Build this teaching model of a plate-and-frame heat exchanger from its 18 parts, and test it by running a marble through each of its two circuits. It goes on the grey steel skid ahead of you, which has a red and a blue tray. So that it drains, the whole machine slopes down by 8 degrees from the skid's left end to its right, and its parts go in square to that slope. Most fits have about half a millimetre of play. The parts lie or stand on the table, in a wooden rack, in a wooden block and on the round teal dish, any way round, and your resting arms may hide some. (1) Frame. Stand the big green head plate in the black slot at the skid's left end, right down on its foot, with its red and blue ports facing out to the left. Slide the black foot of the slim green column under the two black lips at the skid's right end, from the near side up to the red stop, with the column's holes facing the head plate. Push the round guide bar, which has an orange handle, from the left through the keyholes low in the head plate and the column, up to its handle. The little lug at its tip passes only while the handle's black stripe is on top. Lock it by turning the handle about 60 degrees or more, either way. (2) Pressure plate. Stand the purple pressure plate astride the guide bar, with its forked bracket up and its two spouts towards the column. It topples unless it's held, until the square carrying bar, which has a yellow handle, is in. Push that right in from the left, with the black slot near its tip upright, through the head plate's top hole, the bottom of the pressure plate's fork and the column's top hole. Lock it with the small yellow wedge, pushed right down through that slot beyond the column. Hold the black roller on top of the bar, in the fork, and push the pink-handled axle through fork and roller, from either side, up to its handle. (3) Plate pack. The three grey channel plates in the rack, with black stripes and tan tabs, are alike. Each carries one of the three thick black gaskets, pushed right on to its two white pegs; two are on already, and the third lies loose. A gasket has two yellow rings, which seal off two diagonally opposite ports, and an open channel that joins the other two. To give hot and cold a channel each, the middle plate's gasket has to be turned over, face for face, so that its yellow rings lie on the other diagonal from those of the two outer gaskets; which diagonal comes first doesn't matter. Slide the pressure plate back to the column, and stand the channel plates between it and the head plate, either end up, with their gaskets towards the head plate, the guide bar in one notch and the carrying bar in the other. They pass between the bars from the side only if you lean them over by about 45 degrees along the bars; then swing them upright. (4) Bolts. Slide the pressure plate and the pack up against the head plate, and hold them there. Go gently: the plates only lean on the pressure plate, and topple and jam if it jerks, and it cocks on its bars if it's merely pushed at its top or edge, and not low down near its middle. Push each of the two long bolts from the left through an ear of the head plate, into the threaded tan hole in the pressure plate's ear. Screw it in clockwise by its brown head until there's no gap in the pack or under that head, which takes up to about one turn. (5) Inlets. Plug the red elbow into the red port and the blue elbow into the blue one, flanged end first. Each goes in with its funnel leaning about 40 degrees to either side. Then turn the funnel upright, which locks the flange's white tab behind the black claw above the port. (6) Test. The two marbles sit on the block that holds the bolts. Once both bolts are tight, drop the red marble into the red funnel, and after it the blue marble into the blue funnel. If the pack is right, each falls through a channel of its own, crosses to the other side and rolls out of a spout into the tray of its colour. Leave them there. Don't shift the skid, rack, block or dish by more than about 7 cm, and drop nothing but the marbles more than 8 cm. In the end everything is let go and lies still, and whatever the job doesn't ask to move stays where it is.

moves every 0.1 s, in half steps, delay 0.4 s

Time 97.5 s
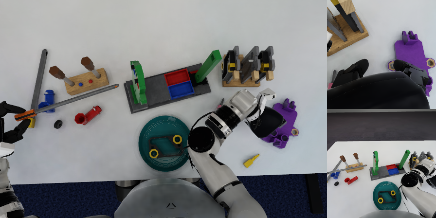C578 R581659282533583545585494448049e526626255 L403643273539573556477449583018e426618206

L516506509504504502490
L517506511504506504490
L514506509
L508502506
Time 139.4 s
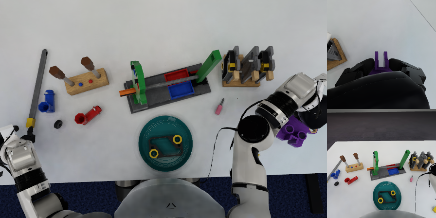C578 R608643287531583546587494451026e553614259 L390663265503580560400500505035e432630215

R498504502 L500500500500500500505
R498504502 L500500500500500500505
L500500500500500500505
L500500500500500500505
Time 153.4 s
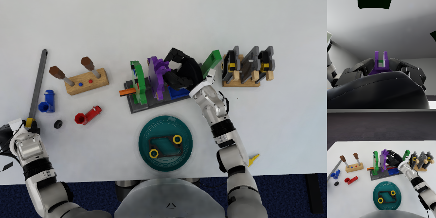C578 R503626304426434484479500598026e549639246 L390670271503580560400500505020e434631221

L502502500500500500493
L502500500500500500487
hold
hold
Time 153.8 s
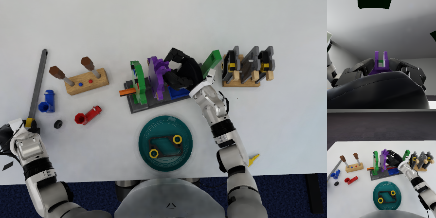C578 R503626304426434484479500598026e549639246 L391670271503580560400500505017e434631221

hold
hold
hold
hold
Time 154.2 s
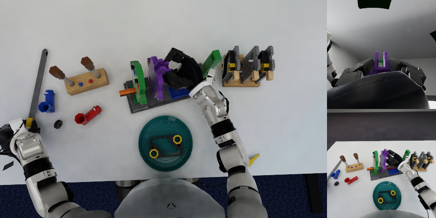C578 R503626304426434484479500598026e549639246 L391670271503580560400500505017e434631221

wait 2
L498494500
L498488500
L498472500
L496456500
L494446502
L496444502
L496456502
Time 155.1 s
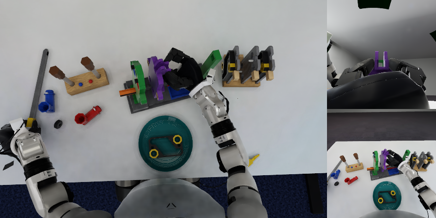C578 R503626304426434484479500598026e549639246 L391670271504580559400501505017e434631221

L496466502
L494478502
L492484502
L492488502
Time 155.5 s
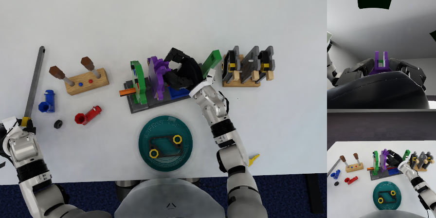C578 R503626304426434484479500598026e549639246 L392663271504580559400501506017e432629220

L492488502
L492488502
L492488502
L494490502
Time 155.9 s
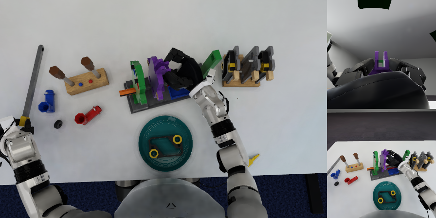C578 R503626304426434484479500598026e549639246 L392661270504581559400501506017e432628220

L498494502
L498496502
hold
hold
hold
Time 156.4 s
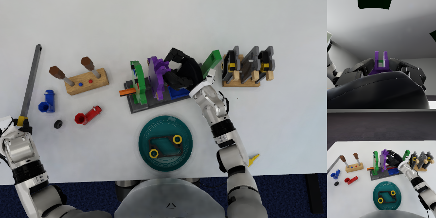C578 R503626304426434484479500598026e549639246 L391660270503580559400500505017e432628219

hold
L500488500
L500474500
L502448500
R500500498 L504436500
R500500498 L504446500
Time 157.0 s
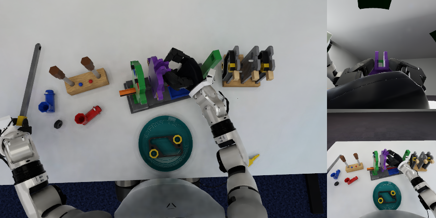C578 R503626304426434484479500598026e549639246 L391659271503580560400500505017e431627219

R500498498 L504456500
L504462498
L502462498
L504470498
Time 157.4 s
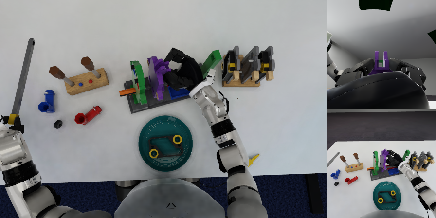C578 R503626304426434484479500598026e549639246 L390650271502580560400499505017e429624220

L502476498
L502484498
L502484500
L502484500
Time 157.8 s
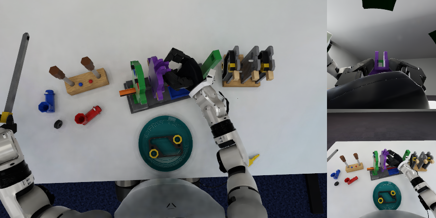C578 R503626304426434485479500598026e549639246 L391643271503580560400499505017e428620220

L500484498
L500484498
L502488500
L502496500
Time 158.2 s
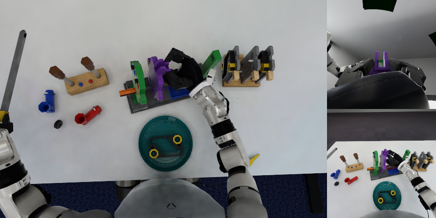C578 R503626304426434485479500598026e549639246 L391639271503580560400500505017e427618221

Le496492496
Le496492496
hold
L500506498
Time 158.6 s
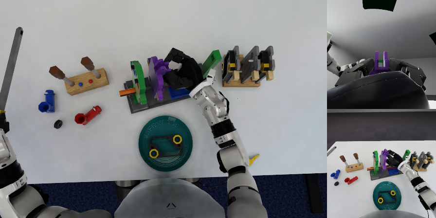C578 R503626304426434485479501598026e549639246 L391637271503580561400500505017e426617221

L498504496
L498502498
hold
hold
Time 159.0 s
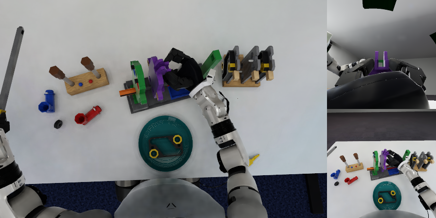C578 R503626304426434485479501598026e549639246 L391636271504579561400500506017e426616220

hold
hold
L502496502504502504490
L504496502506506506490
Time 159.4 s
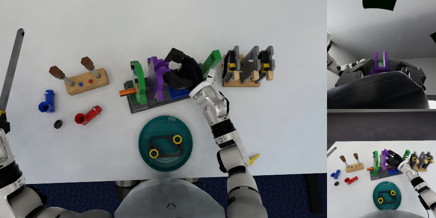C578 R503626304426434485479501598026e549639246 L391637271503580560400500505017e426616220

L510490504513512515490
L516486507517518521490
L520480509521524527490
L517474511525524531490
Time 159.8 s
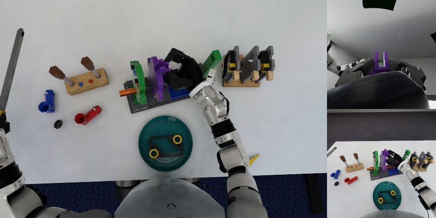C578 R503626304426434485479500598026e549639246 L391637271503580560400499506017e426616219

L517472511527526531490
L517470511527526531490
L516468509526526533490
L518470509526524533490
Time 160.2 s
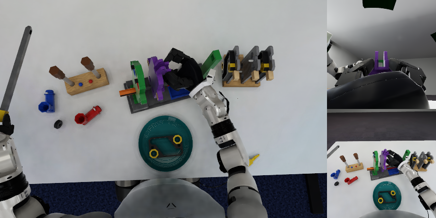C578 R503626304426434485479500598026e549639246 L393636271500575566402486516017e427620214

L518468509525524531490
L518468507525524531490
L516470505525526531490
L516472505524526533490
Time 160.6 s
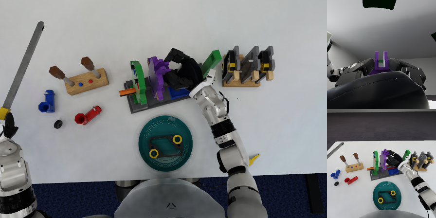C578 R503626304426434485479500598026e549639246 L396634272499566575410466528017e428622206

L516472505524524533490
L514476501523524531490
L516480501521524529490
L516480499521524531490
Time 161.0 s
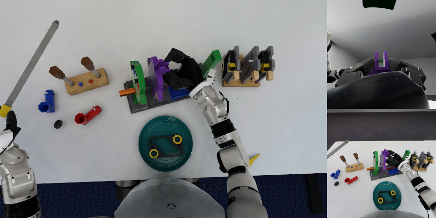C578 R503626304426434485479500598026e549639246 L399630273501555583423447536017e430624200

L516482499521524531490
L516484499521524529490
L516486499521524527490
L518484499521524527490
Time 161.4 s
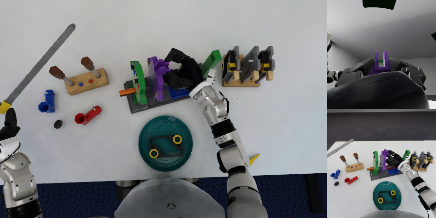C578 R503626304426434485479500598026e549639246 L402625275505544590441429538017e431625198

L518484497521524529490
L516484497521524529490
L516484497521524529490
L516484497521524527490
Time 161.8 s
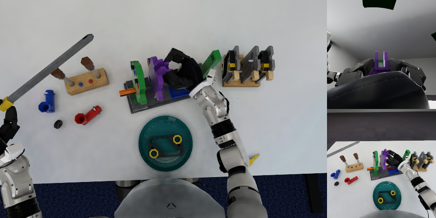C578 R503626304426434485479500598026e549639246 L405621276512533594461415535017e431625199

L518486497521524527490
L518486497521524527490
L516490497519522525490
L514492497517520523490
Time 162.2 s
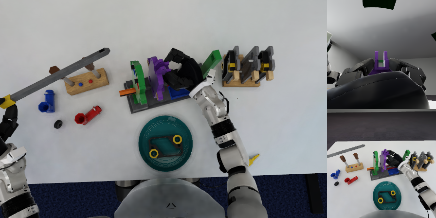C578 R503626304426434485479500598026e549639246 L409617276521524595483405527017e430625203

L510496496511514517490
L506500496508510510490
L502502496504504504490
hold
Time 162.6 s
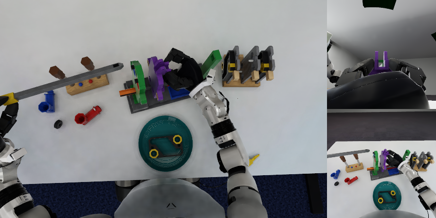C578 R503626304426434485479500598026e549639246 L412613277532515593504401515017e428624210

L496500498
L496500498
L496500498
hold
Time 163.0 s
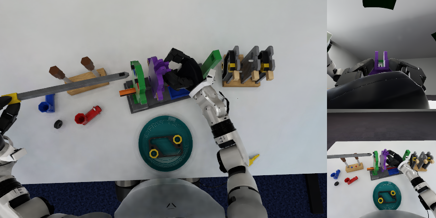C578 R503626304426434485479500598026e549639246 L414613277537514592512401510017e428622214

hold
hold
hold
hold
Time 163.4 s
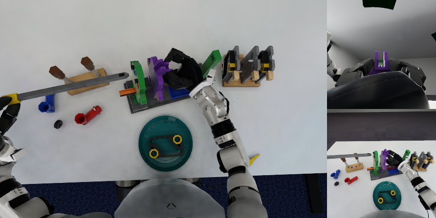C578 R503626304426434485479500598026e549639246 L414613277537513592511401510017e428622214

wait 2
L502500500
L504500500502502500490
L510500502504502502490
L516504505504502504490
L514506505
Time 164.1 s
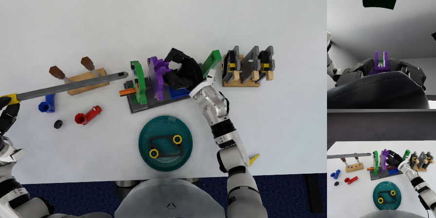C578 R503626304426434485479500598026e549639246 L414613277537513592511401510017e428622214

L512502505504500504490
L512502503506500504490
L512502503
L508502502
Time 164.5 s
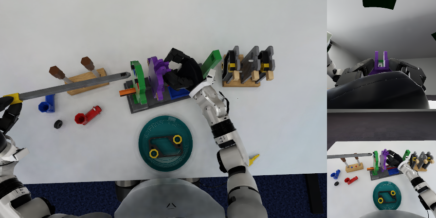C578 R503626304426434485479500598026e549639246 L416613277538511592512401507017e428623213

L510502502
L512504503
L514502505
L514500505
